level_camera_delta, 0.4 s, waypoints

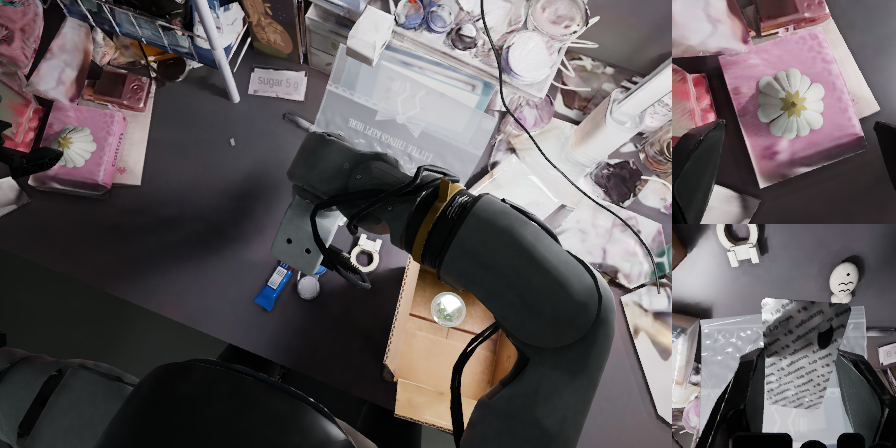R 8 571 193, 10 97 23, -87 -3 49, 37. L -378 614 273, 30 79 53, 88 -1 -47, 76. Camera 727, 0 97 26, 100 0 0

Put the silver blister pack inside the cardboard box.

R554417437502492519489 L500500500500500500501
